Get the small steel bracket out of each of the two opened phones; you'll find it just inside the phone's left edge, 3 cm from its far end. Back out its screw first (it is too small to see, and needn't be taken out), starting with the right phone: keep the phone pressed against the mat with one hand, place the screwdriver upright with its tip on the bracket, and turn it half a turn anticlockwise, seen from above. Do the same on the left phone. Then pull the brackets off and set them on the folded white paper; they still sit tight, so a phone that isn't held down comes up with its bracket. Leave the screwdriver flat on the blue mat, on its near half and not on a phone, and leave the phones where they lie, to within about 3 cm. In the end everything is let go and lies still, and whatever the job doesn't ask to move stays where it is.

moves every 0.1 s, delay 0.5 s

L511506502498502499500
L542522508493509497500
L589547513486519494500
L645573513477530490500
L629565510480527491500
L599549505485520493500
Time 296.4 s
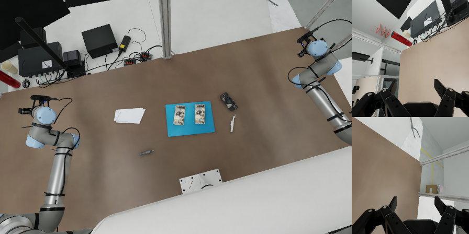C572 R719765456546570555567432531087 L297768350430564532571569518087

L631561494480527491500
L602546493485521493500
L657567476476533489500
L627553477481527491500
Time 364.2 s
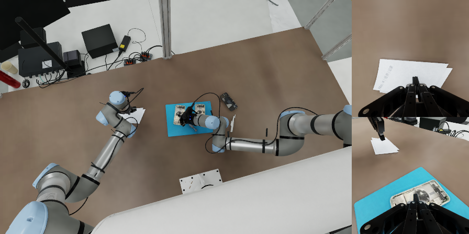C572 R508824359440571537552499586000 L423823363499600505599500515003

R507484497 L499506499500500500514
R505490498 L499504499500500500513
R503494499 L500503499500500500513
R502497499 L500502499500500500513
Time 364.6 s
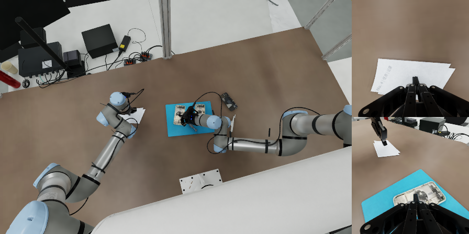C572 R510819357440571537552499586000 L423825363499600505599500515003

R502498499 L500496499
L499490499
L499487499
L499483500
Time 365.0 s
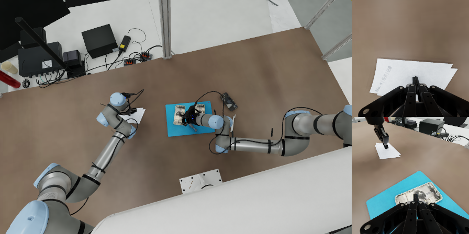C572 R511815356440571537552499586000 L422826362499600505599500515007

L498481501
L498481501
L498482501
L498483501
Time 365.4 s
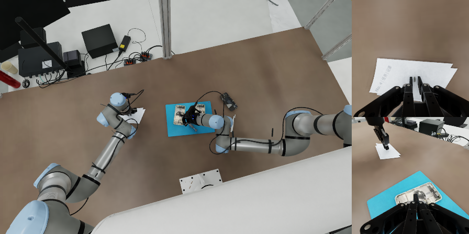C572 R512814356440571537552499586000 L423826362499600505599500515016

L499485500
L499486500
L499487500
L498488501
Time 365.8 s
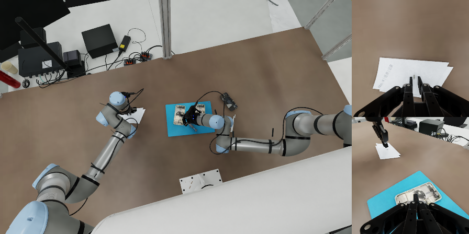C572 R512814356440571537552500586000 L423822362499600505599500515016

L498489501
L498490501
L498491501
L498492500
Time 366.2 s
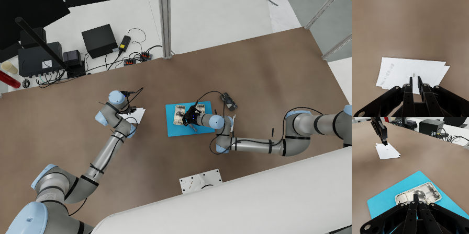C572 R512814356440571537552500586000 L423819362499600505599500515016

L498492500
L498493500
L499493500
L499493501
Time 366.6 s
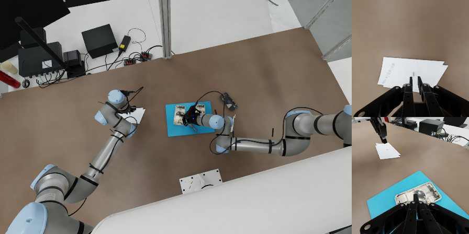C572 R512814356440571537552499586000 L423817362499600505599500515016

L499494501
L498494501
L498494501
L499493501
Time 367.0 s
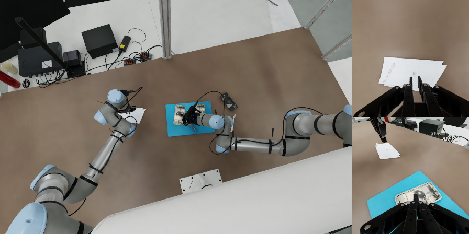C572 R512814356440571537552499586000 L423815362499600505599500515016

L499493501
L499494500
L499494500
L498495500
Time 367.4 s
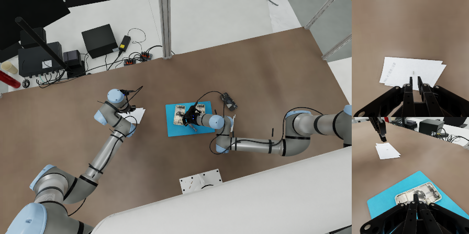C572 R512814356440571537552500586000 L423814362499600505599500515016

L498496501
L498496501
L498497501
L499497501
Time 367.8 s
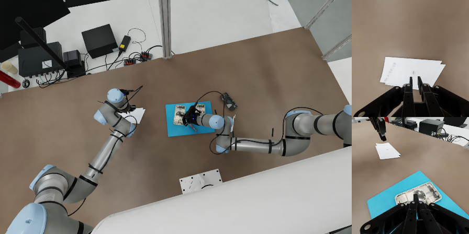C572 R512814356440571537552500586000 L423813362499600505599500515016

L499497501
L499498501
hold
hold
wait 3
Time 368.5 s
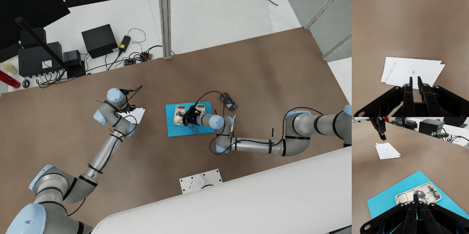C572 R512814356440571537552500586000 L423812362499600505599500515016

R520508504500499500500
R564522511500496500500
R609532515500493501500
R601528515500494501500
R600523514500494501500
R569513509500496500500
R544507506
R525503504
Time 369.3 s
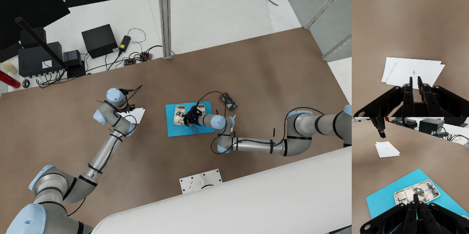C572 R514815356440571536551500586000 L422812362499600505599500515016

R513501503
R506500502
R503499502
R501499502
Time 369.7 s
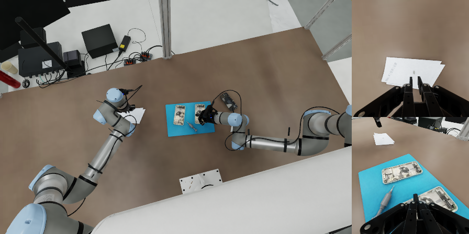C572 R539822359437571533546500589000 L422812362499600505599500515016

hold
hold
hold
hold
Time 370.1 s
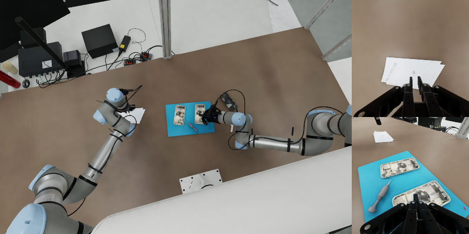C572 R545823360437571532545500589000 L422812362499600505599500515016

hold
L507502503
L529509513
L562517527499499500500
L603526540499498501500
L592522535
L624525539
L597518528
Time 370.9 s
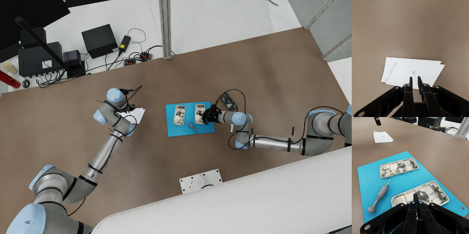C572 R545823360437571532545500589000 L423812362499600505599500515016

L631518529500498500500
L603513521
L638511519500497500500
L608507513
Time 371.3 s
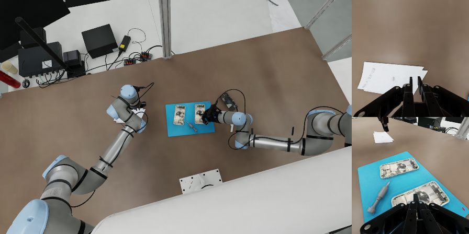C572 R545823360437571532545500589000 L441817370498600505599501516016

L639504508
L608501504
L631497499501498499500
L641491493
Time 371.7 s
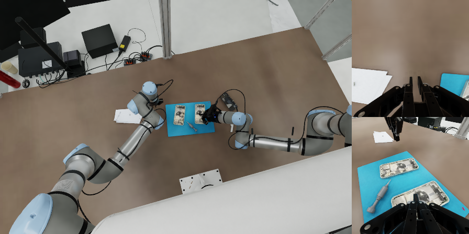C572 R545823360437571532545500589000 L465821376498600504598501518016

L614491492
L609488489501498499500
L585489489
L559492492
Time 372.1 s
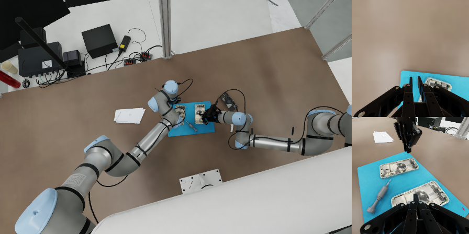C572 R545823360437571532545500589000 L498823379498600504598502520016

L537494495
L520497497
L510498499
L505499500
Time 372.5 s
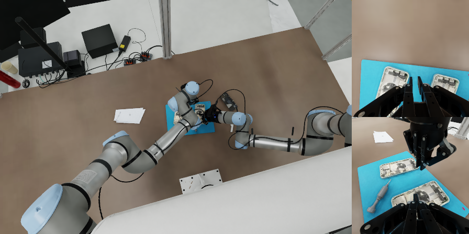C572 R545823360437571532545500589000 L527822377498600505598501521016

L503499500
hold
hold
hold
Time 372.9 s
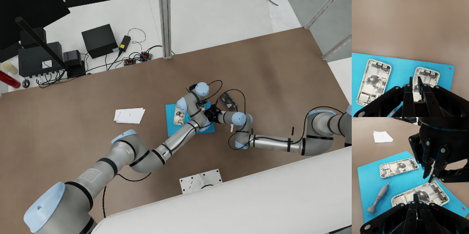C572 R545823360437571532545500589000 L538820375498600505598500522016

hold
hold
R500501500 L499502500
R500502500 L499504501
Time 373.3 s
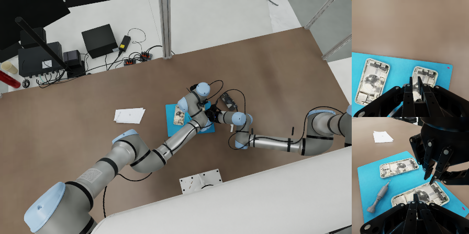C572 R545823360437571532545500589000 L539820375499600505598500522016

R500503500 L499506501
R500505500 L498508501
R499505500 L499507501
R499504500 L500507500
R499504500 L500506500
R499503501 L500506500
R499503501 L500505500
R499503500 L500505500
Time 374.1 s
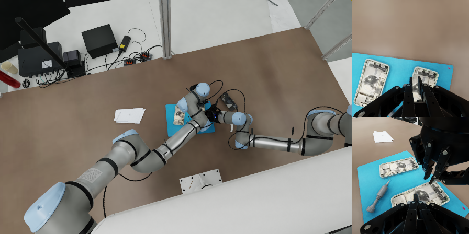C572 R545824360437571532545500589000 L539821375499600505598500522016

R499503500 L500505500
R499502500 L500504500
R499502500 L500504500
R500503500 L500503500
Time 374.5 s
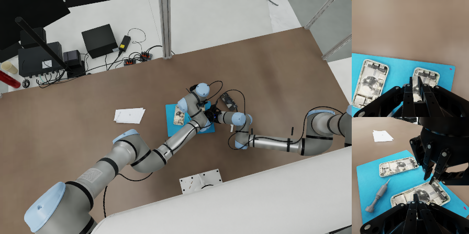C572 R545825360437571532545500589000 L539823375499600505598500522016

R501503499 L500503500
R501504499 L500503500
R501503499 L500503500
R501502499 L500503500
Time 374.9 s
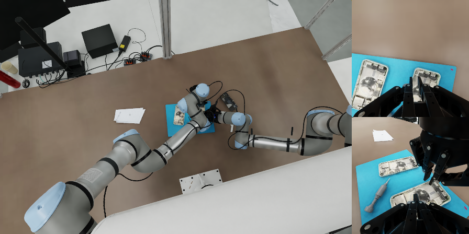C572 R545825360437571532545500589000 L539824375499600505598500522016

R501502499 L500504500
R501502499 L500504500
R501502499 L500503500
R501502499
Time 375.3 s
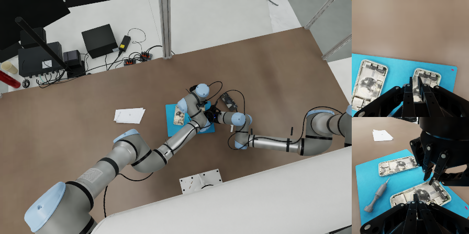C572 R545826360437571532545500589000 L539824375499600505598500522016

R501502499
R501502499
R501502499
R501502499
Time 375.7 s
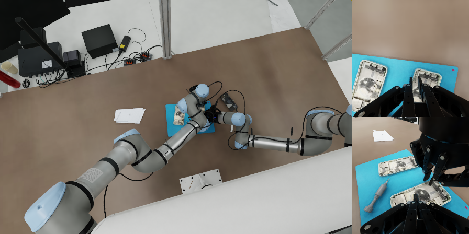C572 R545826360437571532545500589000 L539825375499600505598500522016

R501502499
R501502499
R501502499
R501502499 L501501500
R501502499
R501502499 L501502500
R501502499
R501502499 L500502500
R501502499
R501502499
R501502499
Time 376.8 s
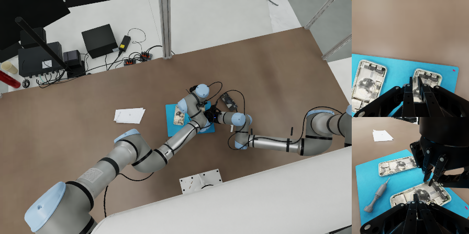C572 R545826360437571532545500589000 L539826375499600505598500522016

R501502499
R501502499
R501502499
R501502499
